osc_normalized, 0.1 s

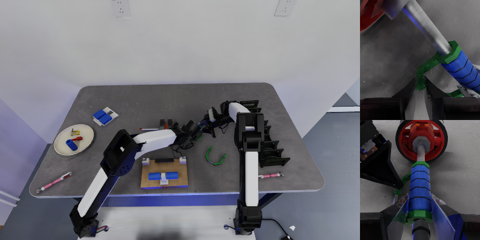R 453 -158 55, -3 87 -50, 100 3 0, 28. L 408 -109 27, 57 -18 -80, 53 -66 53, 8. Camera -126 -53 815, 64 -1 -76, -1 -100 0

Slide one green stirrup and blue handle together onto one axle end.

[-0.001, 0.011, 0.001, 0.000, 0.000, 0.000, 0.40, 0.000, 0.006, 0.001, 0.000, 0.000, 0.000, 1.00]
